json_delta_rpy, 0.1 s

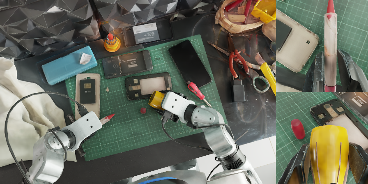R 235 -84 26, 56 59 -58, 76 -65 7, 45. L 208 124 40, 15 -47 -87, -95 -30 0, 15. Camera 145 5 822, 16 -5 -99, -27 -96 0

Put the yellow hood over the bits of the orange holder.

{"right": {"rotation": {"roll": -0.1, "pitch": 0.2, "yaw": -0.1}, "grip": 0.39}, "left": {"grip": 0.00}}
